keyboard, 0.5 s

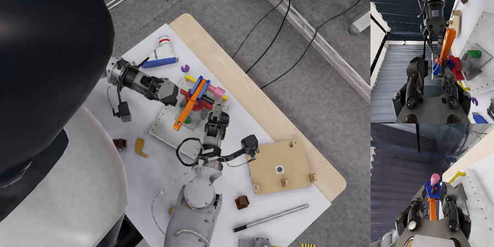R 95 960 299, 23 9 97, 18 97 -14, 35. L -34 940 326, 89 3 -46, -5 100 -3, 34. Camera 1115, 0 96 26, 100 0 0

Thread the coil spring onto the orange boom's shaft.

R> d37 r39 s66 k18 q5 l28 L> a11 r56 w36 i7 q7 j28 z17
